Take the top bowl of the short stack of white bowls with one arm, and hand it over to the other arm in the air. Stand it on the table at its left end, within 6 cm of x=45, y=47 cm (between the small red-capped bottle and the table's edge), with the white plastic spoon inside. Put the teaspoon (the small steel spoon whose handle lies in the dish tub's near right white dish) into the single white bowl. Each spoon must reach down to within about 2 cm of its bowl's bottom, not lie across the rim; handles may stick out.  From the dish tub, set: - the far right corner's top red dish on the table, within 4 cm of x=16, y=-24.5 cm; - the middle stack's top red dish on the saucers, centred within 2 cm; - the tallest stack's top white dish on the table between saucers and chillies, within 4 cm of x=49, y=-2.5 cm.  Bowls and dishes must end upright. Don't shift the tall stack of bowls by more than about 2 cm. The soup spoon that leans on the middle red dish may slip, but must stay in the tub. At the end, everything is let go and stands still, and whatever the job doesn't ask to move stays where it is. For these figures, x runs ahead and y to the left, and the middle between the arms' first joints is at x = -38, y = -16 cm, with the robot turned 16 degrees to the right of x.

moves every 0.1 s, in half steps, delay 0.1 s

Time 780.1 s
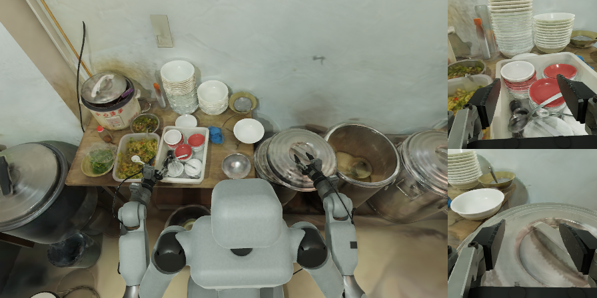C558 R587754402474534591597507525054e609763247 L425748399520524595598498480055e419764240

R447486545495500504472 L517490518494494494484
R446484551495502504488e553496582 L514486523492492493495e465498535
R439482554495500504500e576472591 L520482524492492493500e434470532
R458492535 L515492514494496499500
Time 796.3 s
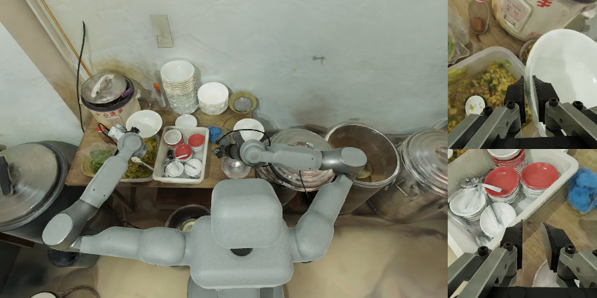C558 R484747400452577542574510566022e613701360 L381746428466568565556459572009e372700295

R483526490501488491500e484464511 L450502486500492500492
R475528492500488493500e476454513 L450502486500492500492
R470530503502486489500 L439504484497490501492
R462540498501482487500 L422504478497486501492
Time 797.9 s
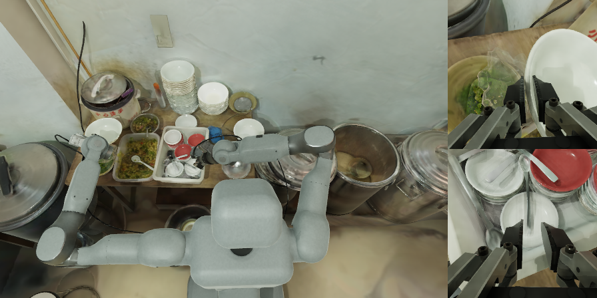C558 R461769396456586527544494590022e585682371 L334748416451569553535461585009e371700285

R494516510 L450506498500492500492
R495514509e476470497 L450506502499490502492
R494518506e473464495 L440508510497488501492
R497518510 L426512511498486499492e503518542
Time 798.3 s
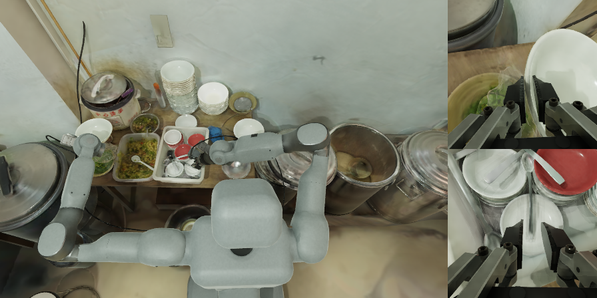C558 R458773397457587526543494590022e579677371 L323750416447570548529461588009e371701288

R499512509 L449508504500490500492e502518524
R499508506 L449512504500488500492
R498510503e486482496 L438512509500486500492
R497512501e481478496 L426512511498484499492
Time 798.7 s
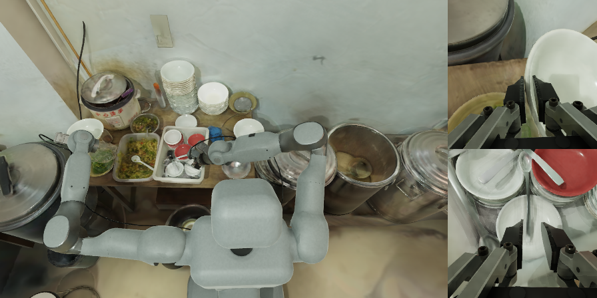C558 R458775398457587526543493590022e576675371 L311752418443570543522462590009e372703295

R502506504 L447506503498490499492
R502502504 L455516505500492500492
L449532511502490501492
L455534508500492500492
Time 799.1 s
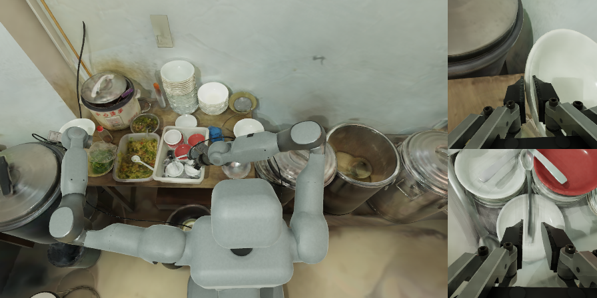C558 R457776398458587526543493590022e574673371 L300755419440570539515462591009e373704302

L470548503
Re493486496 L477562503
Re493484496 L485568502498496499492
L490564501e507528516
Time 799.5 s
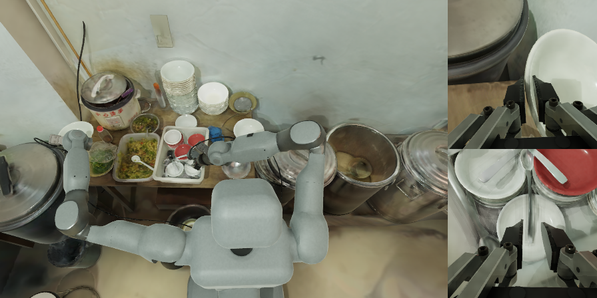C558 R457776398458587526543493590022e574672370 L294765421439570537513462592009e374707307

L493556503e506528513
L495552501
L495534501
L496526500
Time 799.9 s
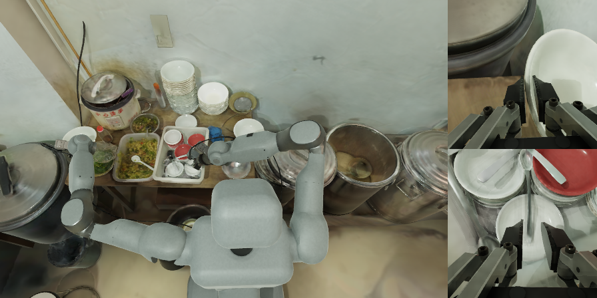C558 R457776399458587527543493590022e573671370 L293776421439571537512463592009e375711310

L497524501
L500524500
L500522500
L501522498
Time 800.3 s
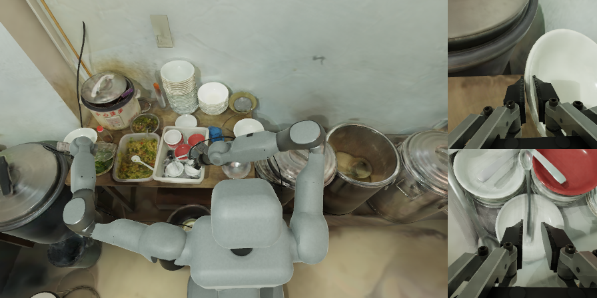C558 R457776399458587526543493590022e573671370 L293780422439570537512462592009e376712311

L501518498
L501516498
L501518498
L501518498
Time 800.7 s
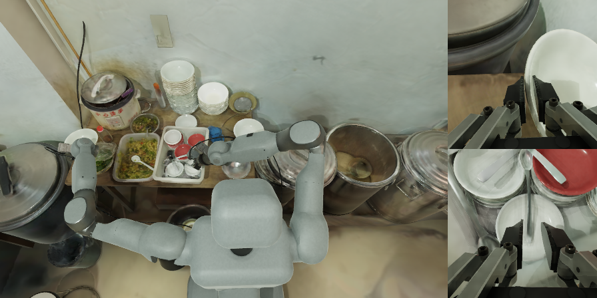C558 R457776399458587526543493590022e573671370 L292782422439570537512462592009e376713311

L502516497
L504512498
L504510498497502501518
L505510499497502501518
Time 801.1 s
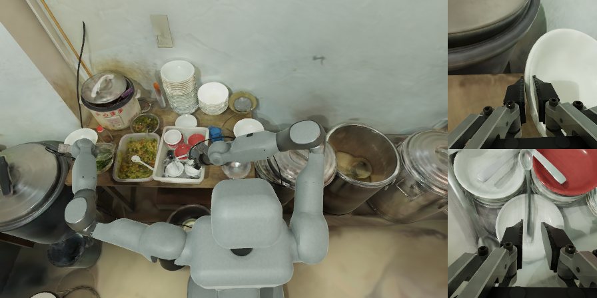C558 R457776399458587526543493590022e573671370 L292783422439570537512462592010e376714312

L505508499498500499515
L503500502500500500505
hold
hold
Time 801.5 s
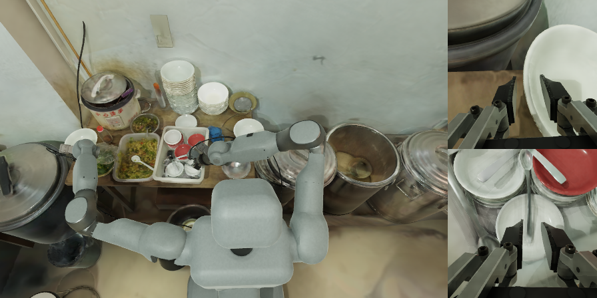C558 R457776399458587526543493590022e573671370 L293785422439571536512463592025e376714312

hold
hold
R496506502 L505490496
R493512503 L512484491
R487524506 L529466483
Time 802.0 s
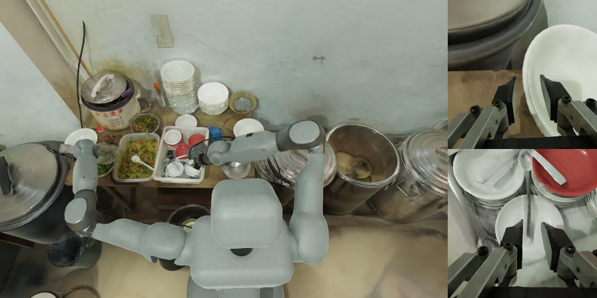C558 R457776399458587527543493590022e573671370 L294784421439570536512463592025e376713310

R481536507 L545452480
R487526506 L533466492
R490522505 L538466495500506500500
R488522509 L546460486497506501500
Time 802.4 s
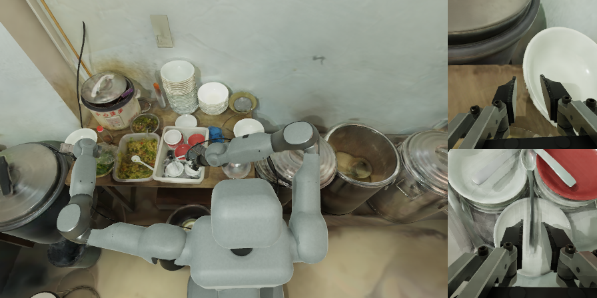C558 R454781400458587527543493590022e569675372 L300777418439570536512463592025e373710304

R487528506e491534511 L546452486
R491520504e497532510 L552454492499508502500
R492514502 L557454490499510502500
R493510503 L557450488499510502500
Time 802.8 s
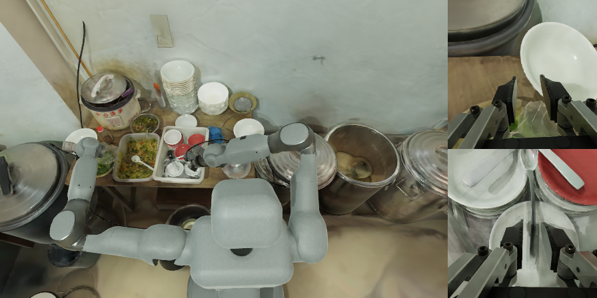C558 R452785401458587526543493590022e567679373 L309768414439570537516465592025e372706297

R496506502 L564460487498510503500
L571472487498510503500
L568482488498510503500
R501502498502500501478 L568490488498508503500
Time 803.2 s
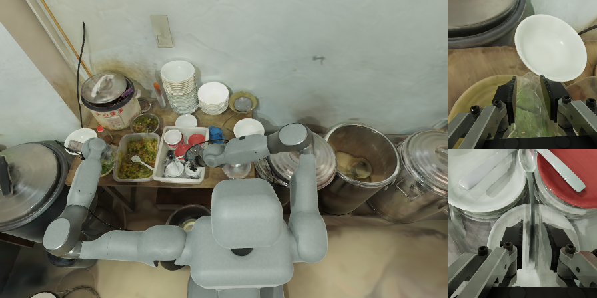C558 R451786402458587527543493590022e567680373 L321762411440570540523467592025e371704291

R501502498502500501478 L570500484498508503500
R501502498500500500487 L577508486496510502500
L574510482496510502500
L576510483496510502500
